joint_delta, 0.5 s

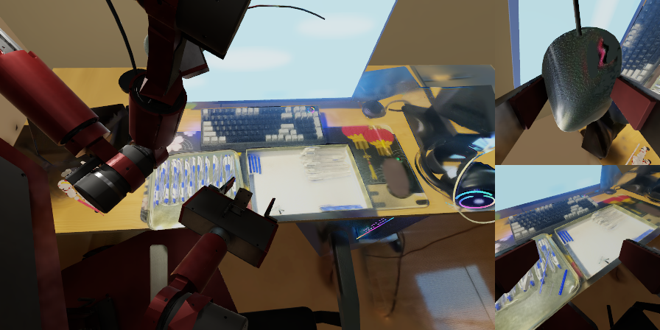R joints 121 -95 -128 -115 8 83 15, 393 17 133, 69 49 -53, 56 -83 -4, 92. L joints -119 -137 133 -106 108 135 42, 386 290 339, 27 69 -67, 3 -71 -71, 66. Camera 274 -154 614, 27 43 -86, 88 -47 4

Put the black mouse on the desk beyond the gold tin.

L500502461480514497545459
